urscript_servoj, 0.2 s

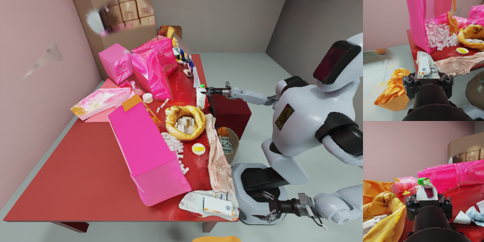R joints -89 61 65 106 45 -13 -3, 457 -604 207, 93 -35 -14, -36 -93 -10, 78. L joints 122 -70 -72 -137 -26 30 28, 296 335 141, 77 -21 -60, -27 -96 -2, 90. Camera 650 560 948, 0 -72 -70, -100 0 0
servoj([-1.5620, 1.0649, 1.1426, 1.8562, 0.7900, -0.2228, -0.0506]) # right
rq_move(32) # right
servoj([2.1310, -1.2142, -1.2510, -2.3860, -0.4613, 0.5181, 0.4824]) # left
rq_move(0) # left

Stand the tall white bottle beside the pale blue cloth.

servoj([-1.4809, 1.0127, 1.1207, 1.7534, 0.7954, -0.2237, -0.0564]) # right
rq_move(146) # right
